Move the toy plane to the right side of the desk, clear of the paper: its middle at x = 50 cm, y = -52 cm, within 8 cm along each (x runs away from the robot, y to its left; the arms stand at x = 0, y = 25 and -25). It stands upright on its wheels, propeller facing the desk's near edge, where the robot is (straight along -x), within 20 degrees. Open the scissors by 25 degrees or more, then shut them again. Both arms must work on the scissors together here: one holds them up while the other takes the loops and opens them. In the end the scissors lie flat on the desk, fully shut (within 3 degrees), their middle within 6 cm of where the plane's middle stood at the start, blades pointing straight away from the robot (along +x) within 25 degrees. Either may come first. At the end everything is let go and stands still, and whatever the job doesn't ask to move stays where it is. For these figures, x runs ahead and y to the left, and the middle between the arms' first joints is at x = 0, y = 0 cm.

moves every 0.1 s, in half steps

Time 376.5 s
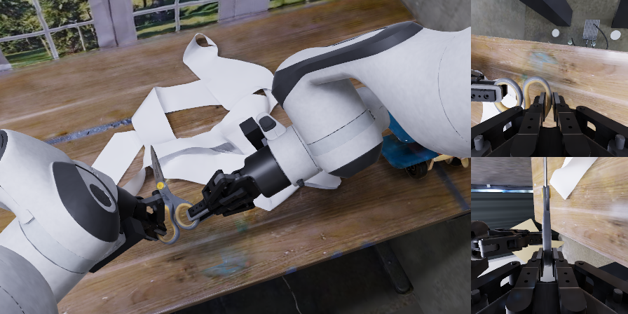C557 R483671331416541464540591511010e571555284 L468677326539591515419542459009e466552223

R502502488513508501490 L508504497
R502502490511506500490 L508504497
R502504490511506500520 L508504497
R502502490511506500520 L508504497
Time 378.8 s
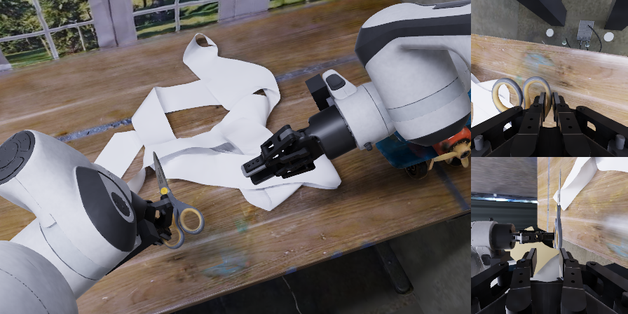C557 R507655343413542473539591515030e582552271 L469681325531594512417533456009e467552225

R526472516495496496500 L503614497482506547491
R513488505493494495500 L504622500482506547491
R511496500493494495500 L503622503484506541491
R511498500493494495500 L502618507487506534491
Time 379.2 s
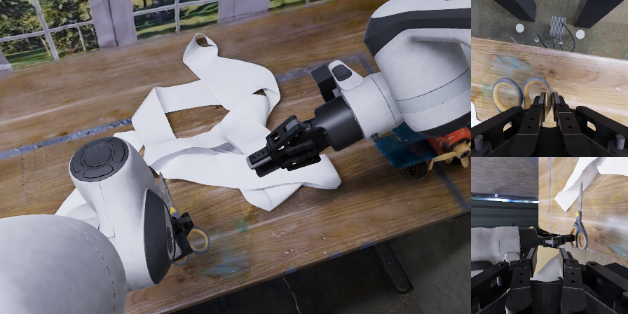C557 R508653344413542472539591515030e582552270 L470695323508600504411509455009e467553237

R510498502495496496500 L500608511490504522491
R510498502495496496500 L501598513493504512491
R510498502495496496500 L501582520496504505491
R510498502495496496500 L501570520
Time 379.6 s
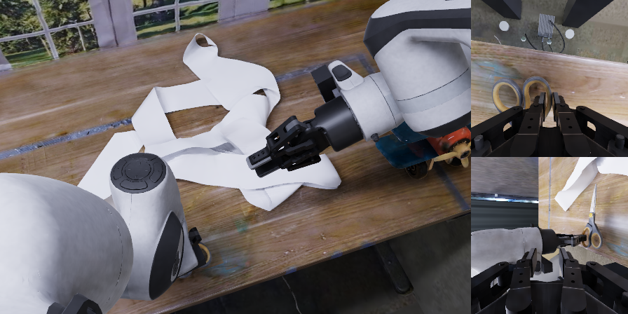C557 R508653344413542472539591515030e582552270 L470707322500600500411500455009e465556249

R510498502495496496500 L499554519
R510498502495496496500 L499542519
R509498504495496496500 L500530517
R506498507 L501522515
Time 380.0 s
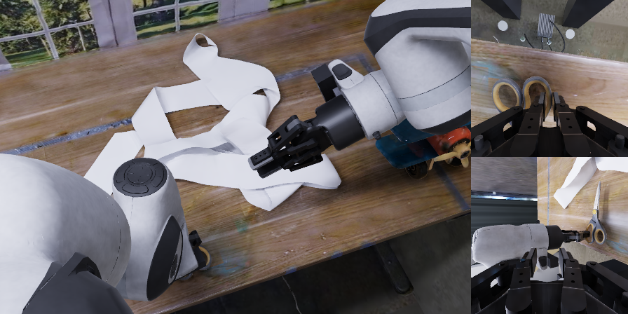C557 R509653344415543470540590515030e582552270 L470710323500600499411500454009e463558254

R504500506 L502518516
R500502504 L501518513
R501504503 L501518513
R501504503 L501518513
R501504503 L501518513
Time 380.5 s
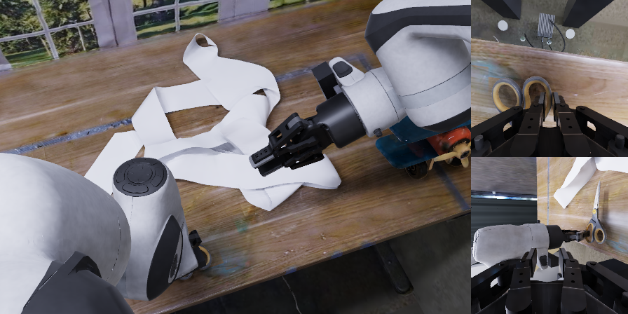C557 R509652344415543470540590515030e582552270 L470710323500600499411500454009e463558254

R501504503 L501518513
R501504503 L502518511
R499504502 L501516509
R499506504 L502512505
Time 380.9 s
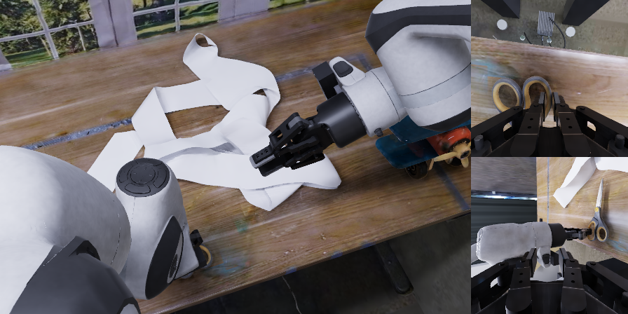C557 R510652344415543470540590514030e583552270 L470712324500600500410500456009e463559257

R499506504 L499504502
R499506504 L499498502
R499504504 L498494499
R499504502 L498492499
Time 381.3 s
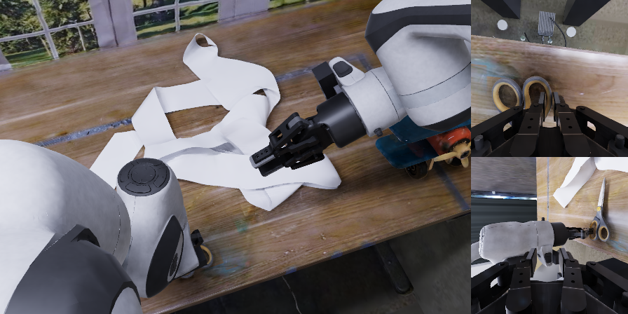C557 R510652344415543470540590514030e582552270 L471714325501600499410500456009e462560259

R499504502 L497492497
L497492497
L497492497
L497492497
L499492497
L499492497
L499492497
L499492497
L499492497
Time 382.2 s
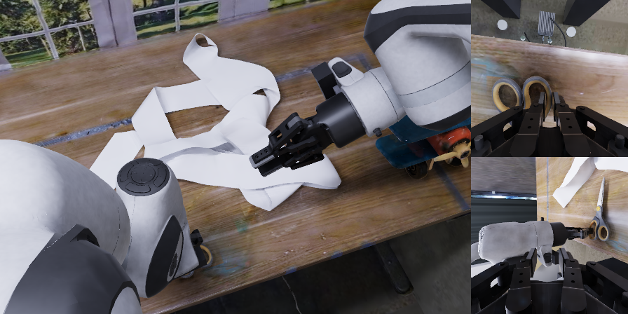C557 R510653345415543469541590514030e582552271 L470714325501600499410500456009e462560259

L499492497
L499492497
L499492497
L499494497
L499496497
L499502497
L499508497
L500514496
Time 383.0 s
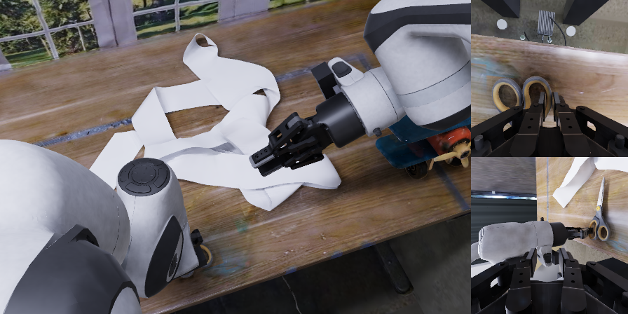C557 R509653345415543469541590514030e582552271 L470714325500600500410500457009e462560259

L500520496
L500522494
L503524493
L505524493
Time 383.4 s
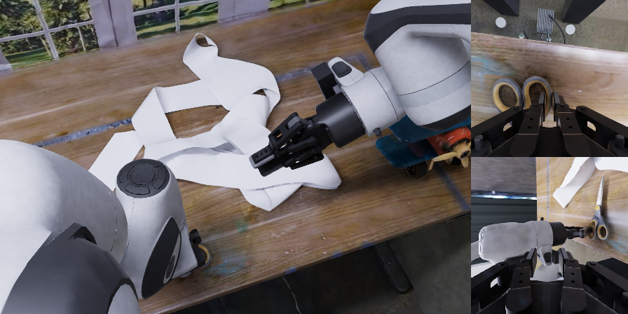C557 R509653345415543469540590514030e582552271 L469714325499600500410500456009e462560259

L507522494
L507522494
L507520494
L507520494499500497514
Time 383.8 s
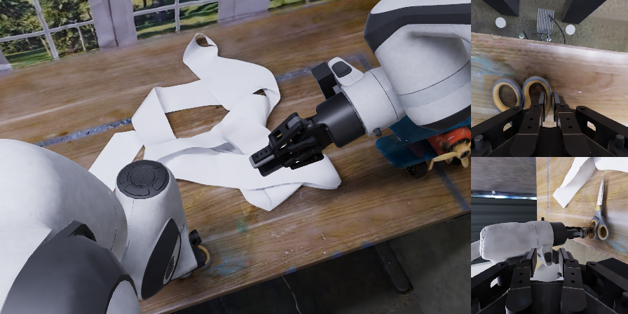C557 R509653345415543469540590514030e582552271 L469714325500600500410500456009e462560260

L507518494499500497509
L507518494499500497509
L507518494
L507518492
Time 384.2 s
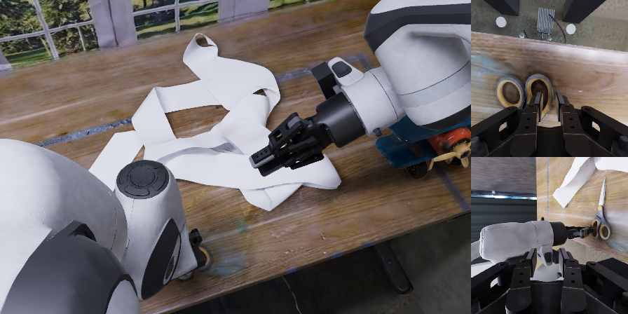C557 R509653345415543469540590514030e582552271 L469714325500600501410500456018e462560260

L507520492
L507520492
L507520492
L505520491
L505520491
L505514491
L505506493
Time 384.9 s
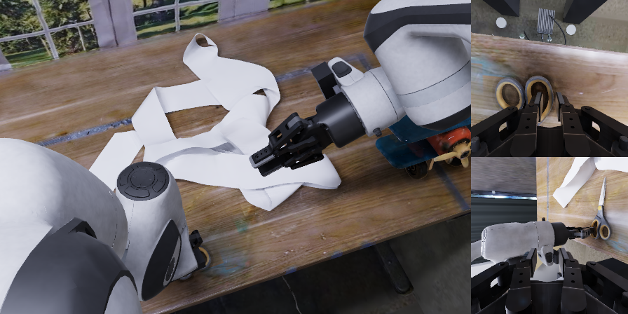C557 R510653345415543469540590514030e582552271 L470715325500600500410500456018e462560260

L504490495
L504476495
L504448495
L504418495
L501386492
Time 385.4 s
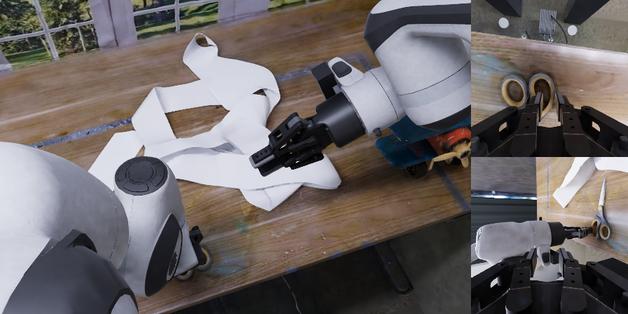C557 R510653345415543469540590514030e582552271 L470712326501600501410501456018e462559258

L500364489
L501364487
L501372485
L506404483
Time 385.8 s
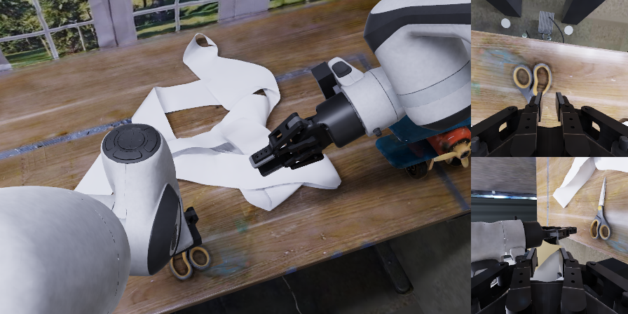C557 R510653345415543469540590514030e582552271 L469693327499600501410499456018e467554240

L509432482
L515464482
L517484483496502494500
L519496484496502494500
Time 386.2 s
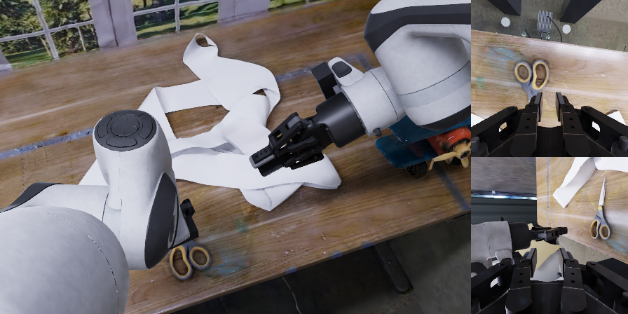C557 R510653345415543469540590514030e582552271 L468687327498600502410499455018e469553233

L519498484496502494500
L519498484496502494500
L519498484496502494500
L519498484496502494500
L516496487
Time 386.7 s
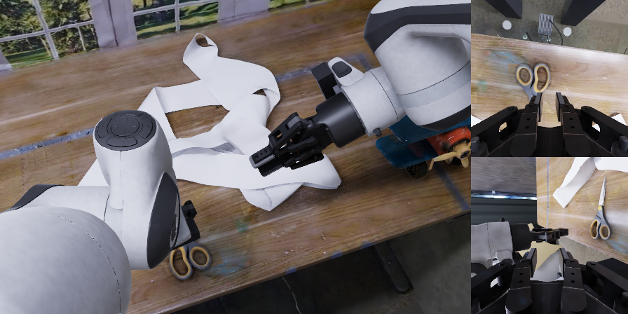C557 R510653345415543469540590514030e582552271 L469687326500600500410500456018e469553233

L510494491
L505494493
L502494494
L501494496
L501494496
L501492496
L501494496
L501494496
L501492496
L501494496
L501494496
L501494496
L501494496
L501494496
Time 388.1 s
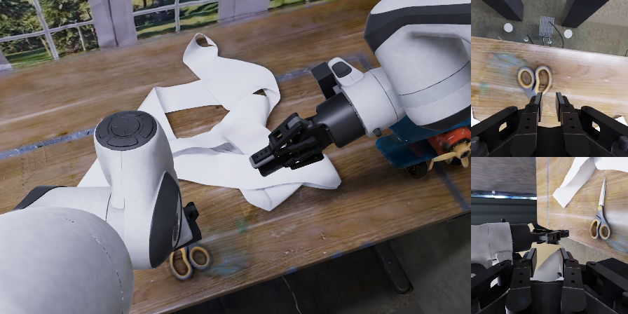C557 R510653345415543469540590514030e582552271 L470687325500600500410500456018e469553233

L501494496
L501494496
L501496496
hold
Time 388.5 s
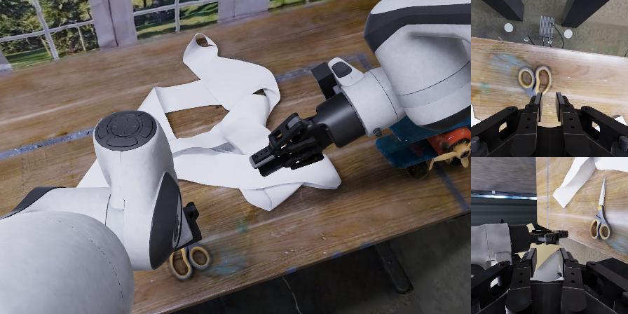C557 R510653345415543469540590514030e582552271 L470687325500600500410500456018e470553232

hold
hold
hold
hold
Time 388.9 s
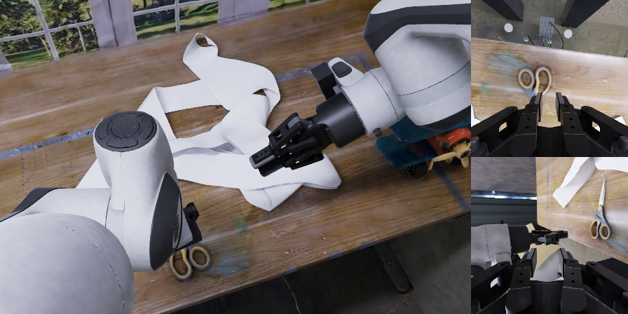C557 R510653345415543469540590514030e582552271 L470687324500600500410500456018e470553231

done
